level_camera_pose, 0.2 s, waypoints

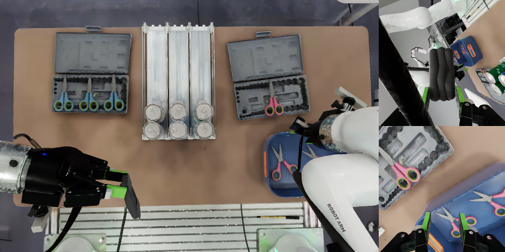R 351 737 7, 0 100 -1, 84 0 -55, 49. L -124 518 -94, 94 28 -21, -17 88 45, 43. Camera 856, 3 100 5, 100 -3 0
R588684252500600499584500445049 L469630227594528479483588545043

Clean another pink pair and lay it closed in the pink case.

R598685239500600500589500455048 L469630227594528479483588545002
